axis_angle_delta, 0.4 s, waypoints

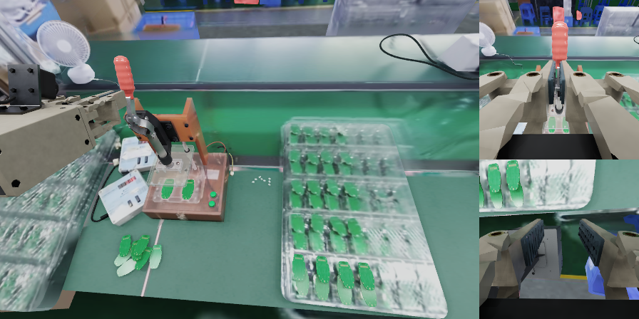R 323 -379 112, 16 14 -98, -6 -99 -15, 40. L 576 153 367, 88 0 -48, 0 -100 0, 4. Camera 362 -42 561, 54 8 -84, 6 -100 -5

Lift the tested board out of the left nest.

right position: 4.4 9.7 1.8; rotation: 0.75 -0.53 -0.41 16.8; gripper: 3.9
left position: -6.8 0.3 -5.2; rotation: 0.03 1.00 -0.09 4.7; gripper: 1.9
